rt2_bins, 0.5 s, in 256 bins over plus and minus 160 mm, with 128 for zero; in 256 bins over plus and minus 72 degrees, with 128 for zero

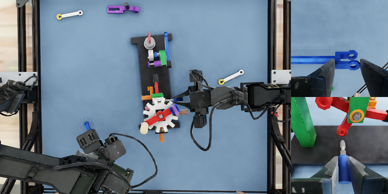R -20 -90 43, -8 85 -51, 100 10 1, 13. L -216 172 72, -23 11 -97, -86 -50 14, 35. Camera 4 2 697, -2 3 -100, 0 -100 -3

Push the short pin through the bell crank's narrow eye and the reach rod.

0 128 128 128 128 128 128 255 191 79 132 78 105 117 255
